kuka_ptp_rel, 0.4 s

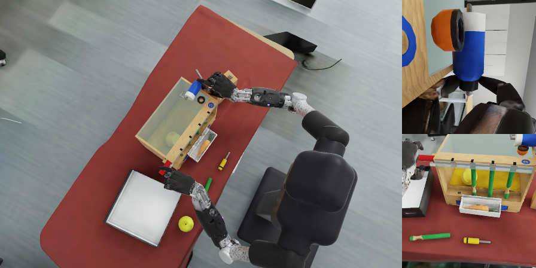R joints -40 -37 20 -84 63 27 -8, 536 -253 250, 99 -2 -14, 13 -3 99, 25, tips 19 14 141, 21 64 145, 4 36 87, -12 31 84, -31 30 83. L joints -40 16 -19 -93 -86 33 -27, 509 128 227, 85 -17 -50, 49 -9 87, 45, tips 13 8 141, 13 77 147, 15 37 84, 30 31 80, 47 27 75. Camera 324 192 1409, 10 -21 -97, -91 -42 0

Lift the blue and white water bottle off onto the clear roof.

R: GRIP(0.0)
L: PTP_REL {A1 -0.57, A2 -0.59, A3 0.21, A4 1.83, A5 0.24, A6 -0.26, A7 1.08}
L: GRIP(43.0)
